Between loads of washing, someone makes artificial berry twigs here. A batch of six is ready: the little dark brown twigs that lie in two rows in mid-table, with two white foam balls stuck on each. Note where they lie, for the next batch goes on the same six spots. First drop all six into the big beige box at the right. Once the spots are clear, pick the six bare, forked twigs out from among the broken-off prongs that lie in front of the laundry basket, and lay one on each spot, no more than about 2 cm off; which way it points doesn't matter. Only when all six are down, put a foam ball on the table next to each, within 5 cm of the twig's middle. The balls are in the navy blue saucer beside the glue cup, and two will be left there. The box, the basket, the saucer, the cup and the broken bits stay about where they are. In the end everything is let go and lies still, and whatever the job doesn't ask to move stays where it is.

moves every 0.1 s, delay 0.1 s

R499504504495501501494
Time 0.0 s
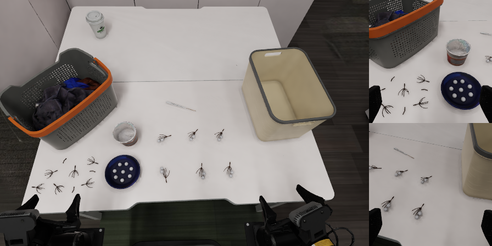C561 R572650276480547586597496525100 L426651273498547588600502501100

R499508508490502502494
R497517518477507505484
R496522527466511507487
R494523538460516508477
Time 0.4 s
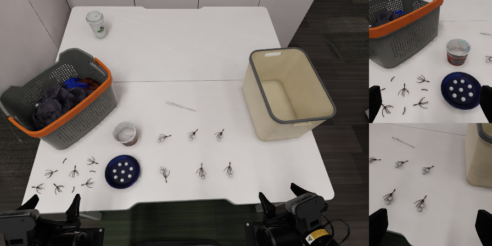C561 R572654279481561577597502522085 L426651273498547588600502501100

R492520546458520509483
R487522560460523507477
R483524571463525505484
R478530577470524502484
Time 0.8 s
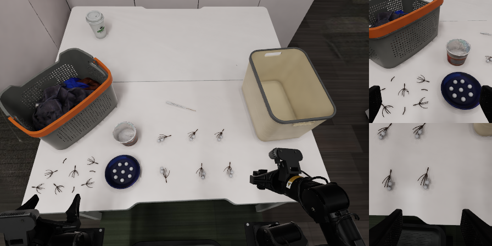C561 R568662295488591541599515495054 L426651273498547588600502501100

R475535577475522500490
R474542574481520499494
R474547571485518498500
R475553566488517497500
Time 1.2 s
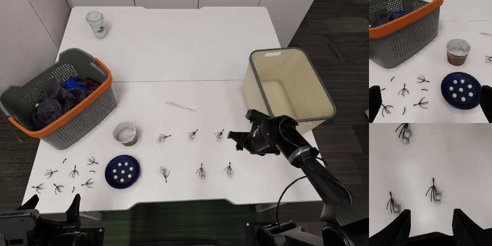C561 R559675319494599512594509467040 L426651273498547588600502501100

R476558562490517497500
R480556553493515497500
R483552545495513497500
R489538532497509498500
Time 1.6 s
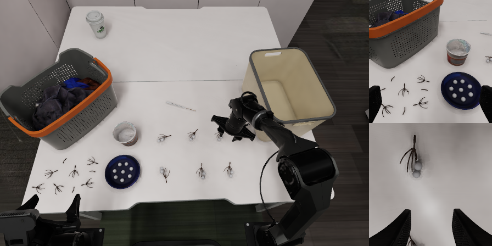C561 R551695338499600500587501450040 L426651273498547588600502501100

R493526522499506498500
R497513513500503499500
R499505508
R500502505
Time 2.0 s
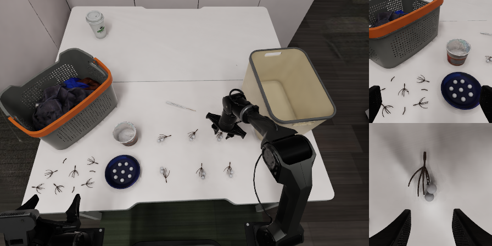C561 R549704344500600497583498444040 L426651273498547588600502501100

R500501504
R500501503
R501501503
hold
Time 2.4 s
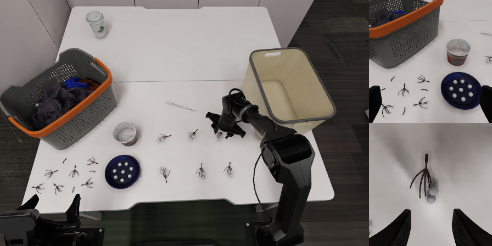C561 R549704345500600497583498444040 L426651273498547588600502501100

hold
hold
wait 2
R500510502
R500519504
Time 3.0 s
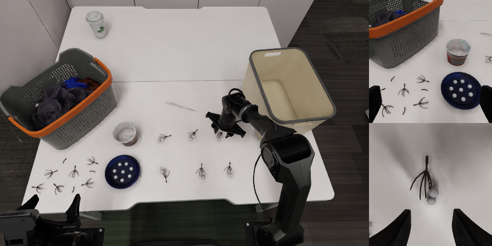C561 R549704345501600497583498444040 L426651273498547588600502501100

R500526504
R500528503
R501523501
R502518498
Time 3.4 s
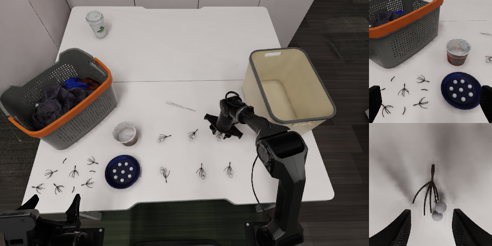C561 R548712347500600498583499444040 L426651273498547588600502501100

R502511496
R502507495
R502504495498500499495
R502503495498500499495
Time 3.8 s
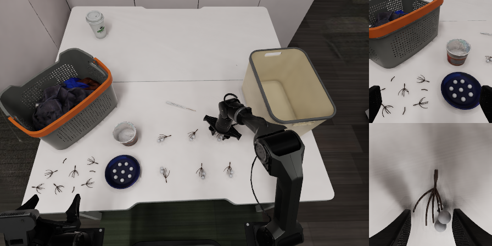C561 R548715348500600499583499445039 L426651273498547588600502501100

R502504495498500499492
R502503495498500499492
R502502495499500500492
R502502496499500500492
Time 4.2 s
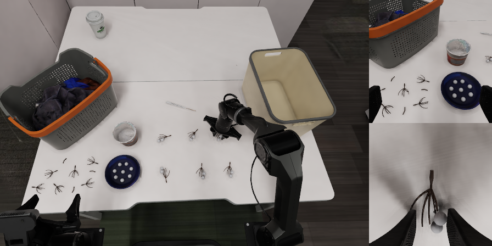C561 R548715347501600498583499445028 L426651273498547588600502501100

R501501498499500500492
R500499500500500500492
R500491500500500500495
R499483501500500500495
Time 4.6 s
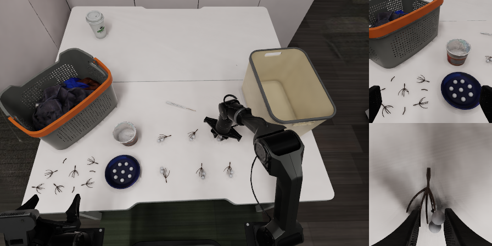C561 R549716346501600497583498445023 L426651273498547588600502501100

R502474502500500500506
R504466505
R502472506
R502482506
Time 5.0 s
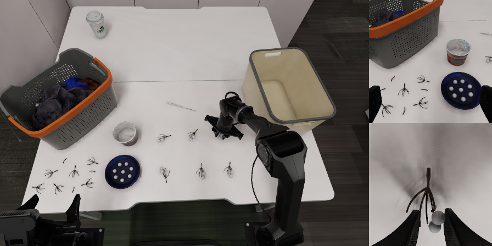C561 R549710346502600496583496444023 L426651273498547588600502501100

R501490504
R501492504
R501492504
R501492504
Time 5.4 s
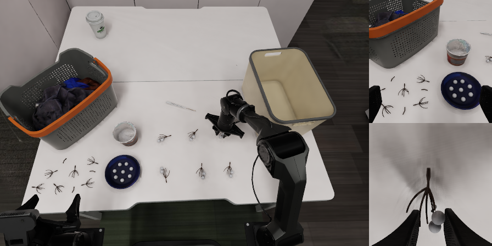C561 R550709346502600496583496444023 L426651273498547588600502501100

R500493503
R500495502
R499497501
hold
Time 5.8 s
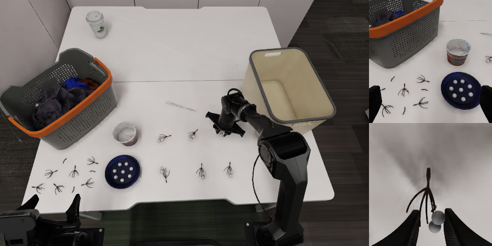C561 R550707347501600497583497445023 L426651273498547588600502501100

hold
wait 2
R502493501501501501500
R505485501
R509464502504501501500
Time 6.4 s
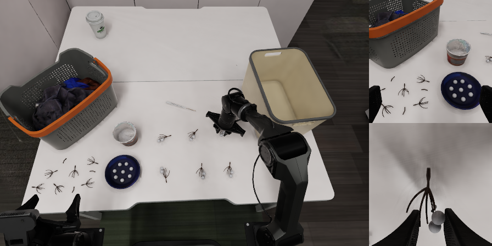C561 R550706348501600498583498444023 L426651273498547588600502501100

R512447503506502502500
R512432504511501503500
R511424504515500504500
R513422504518500504500
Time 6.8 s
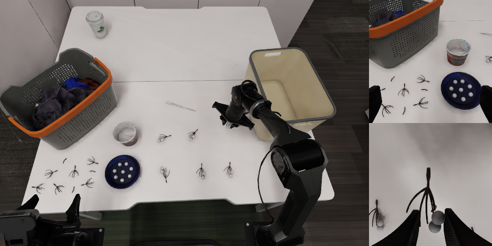C561 R554687349499600507582505443023 L426651273498547588600502501100

R515422505520500504500
R527429508520504503500
R537435511519507502500
R554454515514511500500
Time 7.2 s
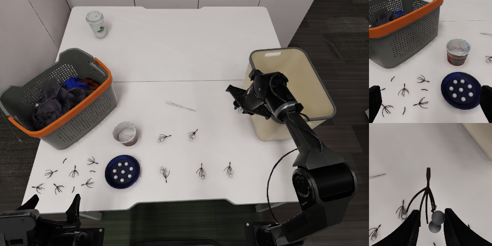C561 R561661351495595529580521444023 L426651273498547588600502501100

R566469518510514499500
R574489519505516498500
R576502519502516498500
R567512518500514498500
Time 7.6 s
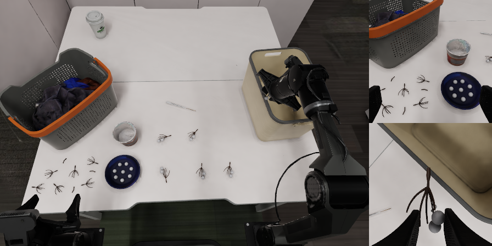C561 R583650357502591541570529435023 L426651273498547588600502501100

R557518517498512499500
R540517514498508500500
R527513511499505500500
R514509508
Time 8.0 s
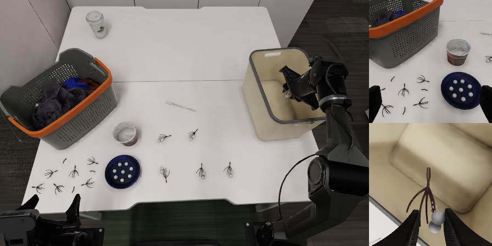C561 R601653361508592539561527425023 L426651273498547588600502501100

R505507506
R501506505500500500517
R500506504500500500517
R500506504500500500509
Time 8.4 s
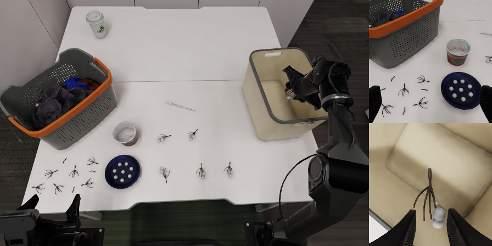C561 R603654362509592539560527424034 L426651273498547588600502501100

R500506505
R500505504
R500503503
R499501502
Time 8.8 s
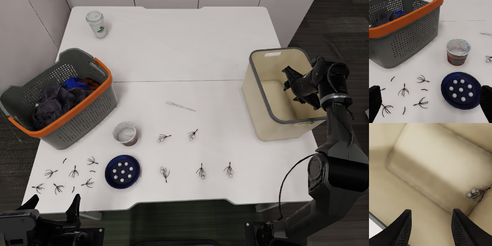C561 R603655362509592539560526424039 L426651273498547588600502501100

hold
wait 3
R495500494499499500500
R489499487499497500500
R474499470497493500500
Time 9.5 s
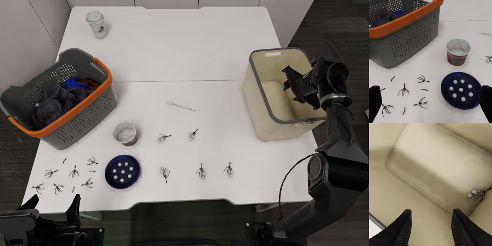C561 R603655362509592539559526424039 L426651273498547588600502501100

R461497456496490500500
R451500445495485499500
R447505440493483499500
R447517439490480499500
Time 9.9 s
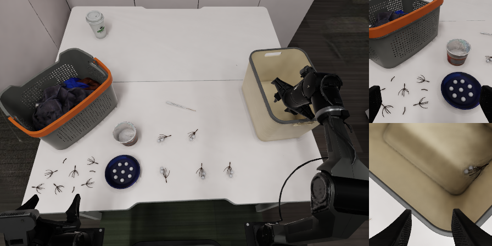C561 R590656348504594535568523430039 L426651273498547588600502501100

R449527440488479499500
R454540442485478498500
R457549445483479498500
R463558452484479497500
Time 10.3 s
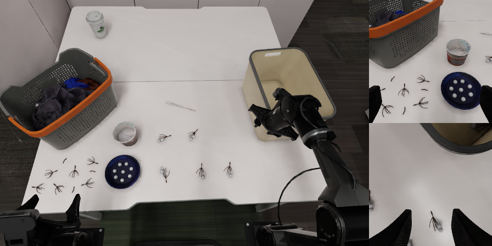C561 R574666329499598521582513445039 L426651273498547588600502501100

R467563458486480497500
R471567464489481497500
R474571468489482497500
R479565473491484498500
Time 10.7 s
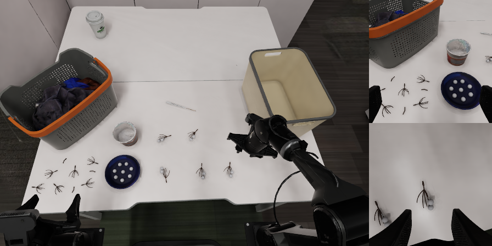C561 R562686316499600506593503463039 L426651273498547588600502501100

R483557477494486498500
R488541483497490499500
R492528487498493499500
R497515491499496499500
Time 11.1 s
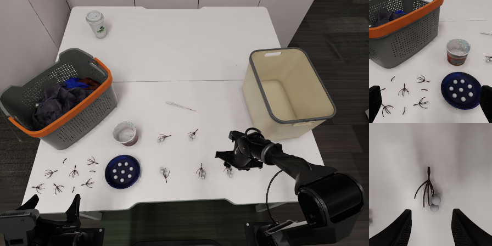C561 R557703309500600499597500476039 L426651273498547588600502501100

R500507493499497499500
R502504494
R503503494
R503503494
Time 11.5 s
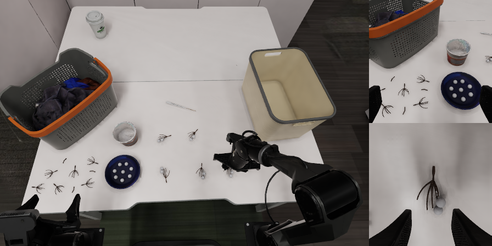C561 R555705309499600500597501477039 L426651273498547588600502501100

R503503494498499498500
R502502495
R501502496
R501501497
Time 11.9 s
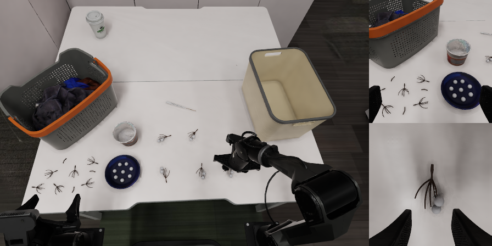C561 R556706308500600500598499479039 L426651273498547588600502501100

R501501498
hold
hold
R501508499
R501515498
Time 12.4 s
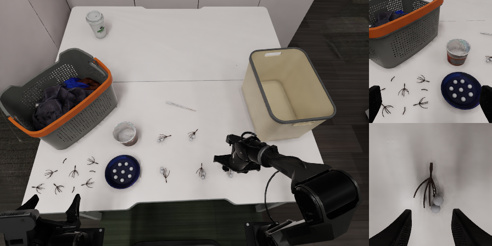C561 R556706307501600499598499479039 L426651273498547588600502501100

R501521498
R501522501
R500518503
R499513503
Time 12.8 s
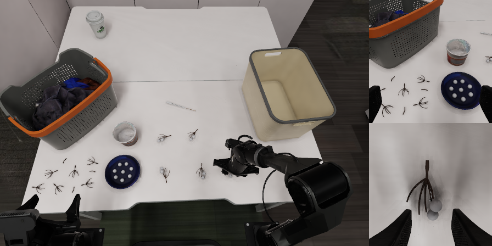C561 R557713306502600497598498479039 L426651273498547588600502501100

R499507503
R500504503
R500502503501500501495
R500500502501500501495
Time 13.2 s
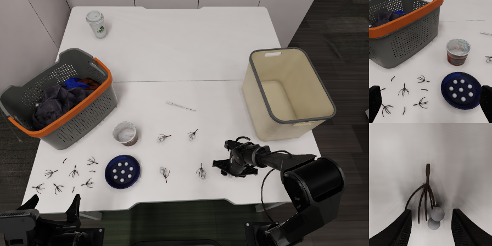C561 R557715306502600498598498479038 L426651273498547588600502501100

R500500502501500501492
R500500502501500501492
R500500502501500501492
R500499502500500501492
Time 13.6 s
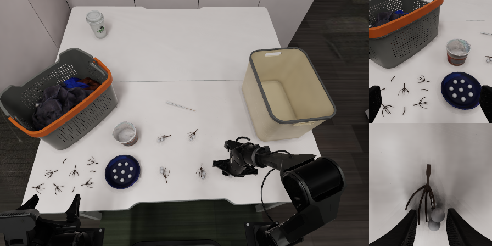C561 R557716306501600498598498480027 L426651273498547588600502501100

R500500501500500500492
R499500501500500500492
R499492501500501500495
R499483500500501500495
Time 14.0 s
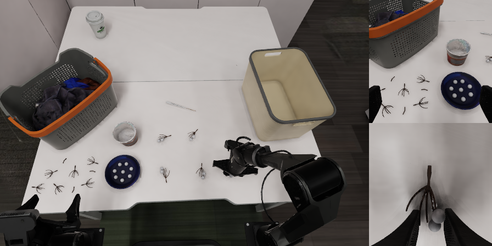C561 R557716306501600498598499480024 L426651273498547588600502501100

R500475503500501500506
R501468507
R501476507
R500485505
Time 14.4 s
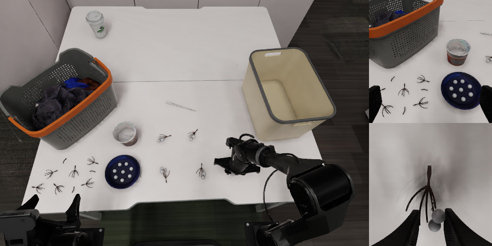C561 R557710307502600498598498479024 L426651273498547588600502501100

R499492503
R499494503
R498494504
R498494504
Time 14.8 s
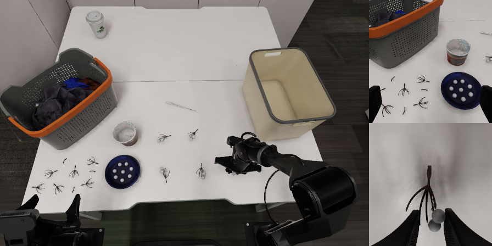C561 R558708307502600497598498479024 L426651273498547588600502501100

R499495504
R499497502
hold
hold
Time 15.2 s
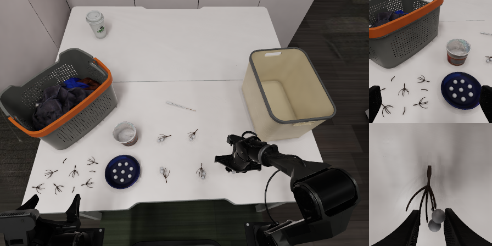C561 R557707308501600498598498479024 L426651273498547588600502501100

hold
R504494505501502501500
R507488510502505501500
R512469518504509501500
R516452523505513501500
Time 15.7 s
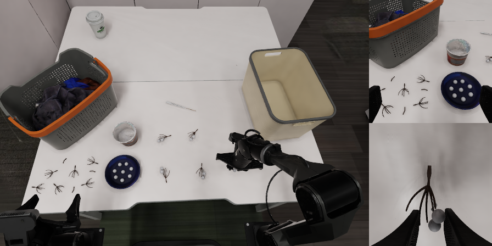C561 R559704310500600500597500476024 L426651273498547588600502501100

R516435522507514502500
R514426518509514503500
R513422516511515504500
R513422516512515504500
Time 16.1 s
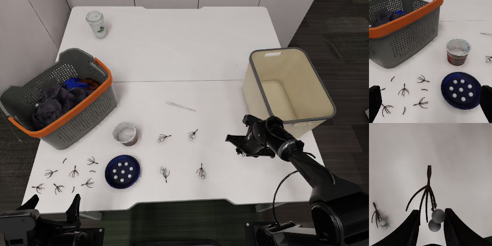C561 R563682318498599510593506463024 L426651273498547588600502501100

R520428526515518504500
R526434535518520505500
R535450549517522504500
R541463558513523504500
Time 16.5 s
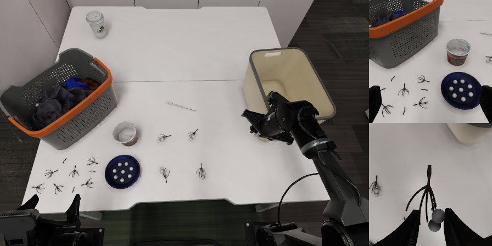C561 R570658328497596529583519447024 L426651273498547588600502501100

R545481565509523503500
R547495568505522503500
R547506569504519503500
R548510570505518502500
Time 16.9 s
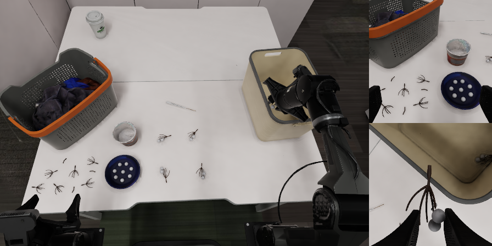C561 R585650350502592540566529430024 L426651273498547588600502501100

R542513562505514502500
R536514555505511501500
R526511540504507501500
R518509529503504500500
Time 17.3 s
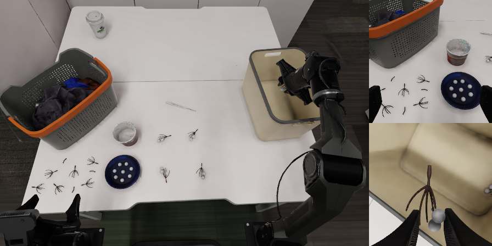C561 R598653369507590543554533422024 L426651273498547588600502501100

R509506517
R504505510
R502504506500501500516
R501504505500501500517
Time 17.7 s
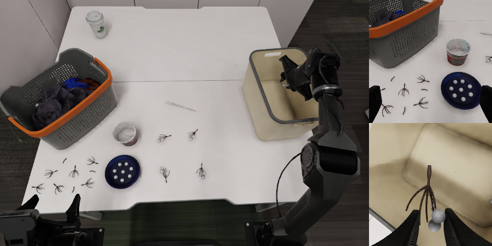C561 R601654373508589544552534422026 L426651273498547588600502501100

R501504504500501500510
R501505503
R501505503
R501503502
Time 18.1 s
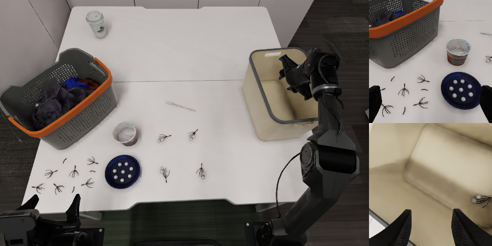C561 R601655374508589544551534421039 L426651273498547588600502501100

hold
hold
hold
R493499499500499500500
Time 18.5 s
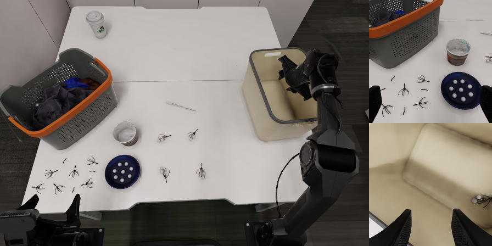C561 R601655374508590544551534421039 L426651273498547588600502501100

R485498496500498501500
R465498489498494502500
R445498482497491502500
R429499476496489503500
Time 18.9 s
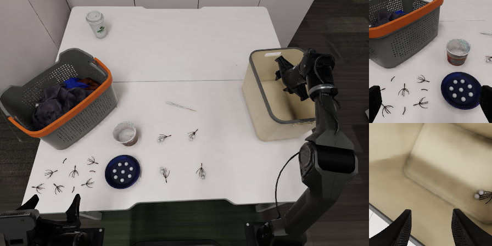C561 R596656373506590543553534422039 L426651273498547588600502501100

R421501473496488504500
R421508471494488503500
R422514471493488503500
R426523472491489502500
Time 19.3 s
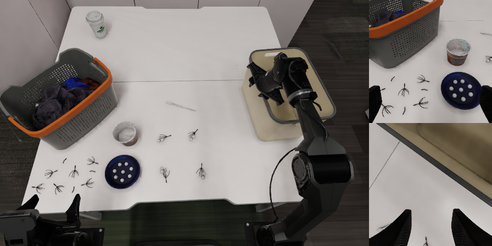C561 R570657366497592539562532429039 L426651273498547588600502501100

R429530472489490502500
R435540473487492500500
R439551474485493499500
R445563475483494497500
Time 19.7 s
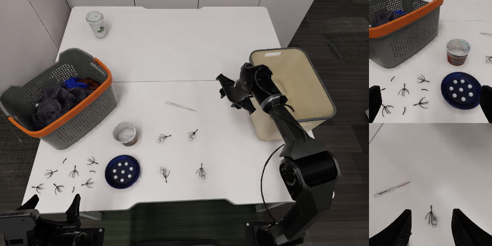C561 R546665358491595529570527434039 L426651273498547588600502501100

R451568476482495495500
R456571478483496494500
R459571480484496494500
R465560484488497495500
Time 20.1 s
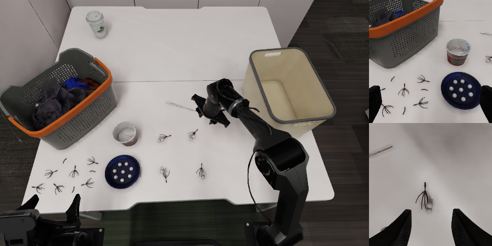C561 R530688351495599510575510435039 L426651273498547588600502501100

R470550487490497495500
R478534491494497497500
R485523493496497498500
R492511494
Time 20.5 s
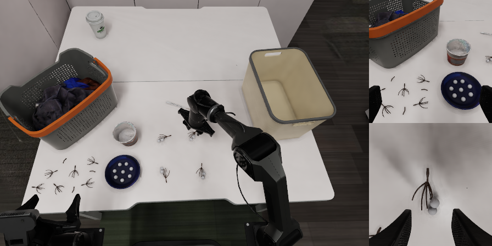C561 R520705348500600500578500437039 L426651273498547588600502501100

R496504496
R498501497
R498500498
R498500497
R499500497
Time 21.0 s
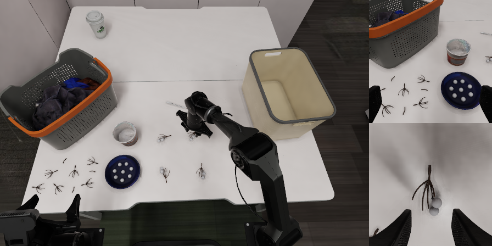C561 R519707347501600500578499438039 L426651273498547588600502501100

R499500497
R499501497
R500501498
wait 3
R500508498
R500515498
R500521497
R500524498
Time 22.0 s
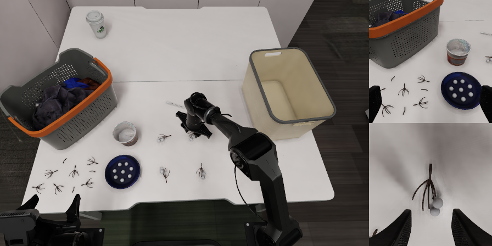C561 R519709347501600500579499438039 L426651273498547588600502501100

R500520498
R500515499
R500510498
R500506499
